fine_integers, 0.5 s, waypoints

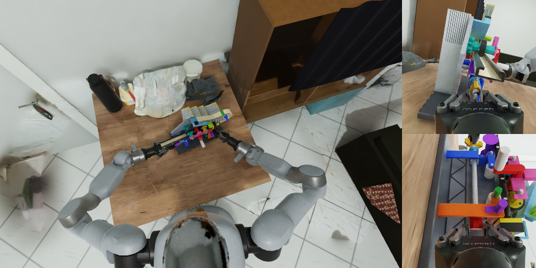R 561 -106 84, 65 76 3, -4 -1 100, 24. L 485 103 83, 31 -94 -12, -91 -33 23, 21. Camera 78 -21 1264, 36 -2 -93, -8 -100 -1
56127,-10609,8435,6297,17784,18234,2379,48488,10259,8271,16201,-8985,12043,2083

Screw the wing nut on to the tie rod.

56135,-10623,8453,6291,17773,18246,0,48479,10119,8378,15150,-12467,15134,0
